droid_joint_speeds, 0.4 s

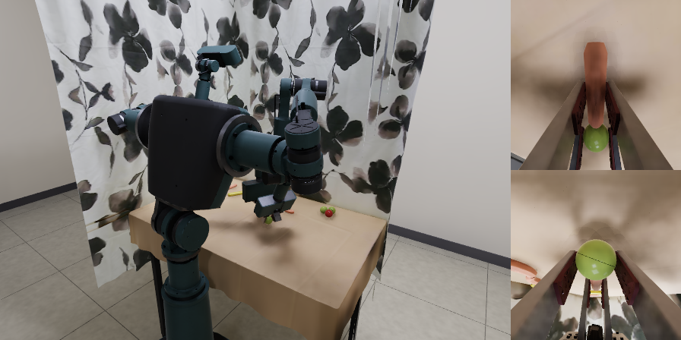R joints 30 120 100 101 148 28 -6, 306 -49 37, 19 45 -87, -93 37 -1, 33. L joints -118 -128 146 -80 11 117 -126, 331 13 40, -2 -1 -100, 93 -37 -1, 17. Camera -573 -728 656, 72 61 -34, 65 -76 0

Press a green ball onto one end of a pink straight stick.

[0.01, 0.06, -0.05, -0.02, -0.07, 0.03, 0.14, 0.76, 0.00, 0.00, 0.00, 0.00, 0.00, 0.00, 0.00, 0.98]
